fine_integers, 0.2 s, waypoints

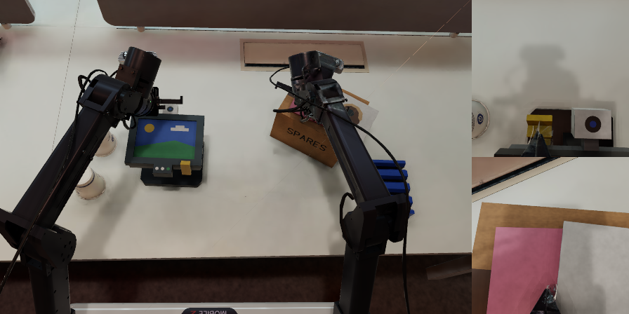R 530 -257 152, 53 -30 -79, -45 -89 3, 0. L 488 137 191, 52 -1 -85, -1 -100 0, 0. Camera 8 -11 957, 41 -6 -91, -2 -100 6
53046,-25744,15166,27437,-6364,9156,0,48846,13656,19057,30176,-116,8483,0

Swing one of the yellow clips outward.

52380,-26499,15152,27319,-6476,8879,0,49025,13658,18960,30149,-50,8525,0
